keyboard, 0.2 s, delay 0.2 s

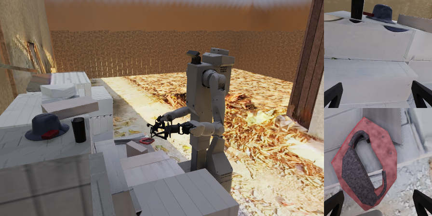R -119 1098 2133, -50 86 -5, -10 1 100, 89. L -39 622 1271, -99 1 -15, -15 -19 97, 89. Base. Camera 1193, 0 34 94, 100 0 0

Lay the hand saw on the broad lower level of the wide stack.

B 9 -3 -0.1
